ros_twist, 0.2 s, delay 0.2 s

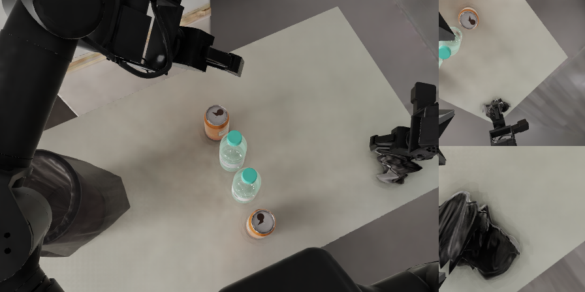R 235 -470 50, 1 0 -100, -56 -83 -1, 106. L 449 -77 434, -8 -57 -82, -66 -58 47, 77. Camera 157 42 1050, 25 -10 -96, -37 -93 0

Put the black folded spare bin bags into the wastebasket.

right_twist: {linear: {x: -0.001, y: -0.003, z: -0.023}, angular: {x: 0.00, y: 0.00, z: 0.00}}
right_gripper: {position: 0.106}
left_twist: {linear: {x: 0.000, y: 0.000, z: 0.000}, angular: {x: 0.00, y: 0.00, z: 0.00}}
left_gripper: {position: 0.078}
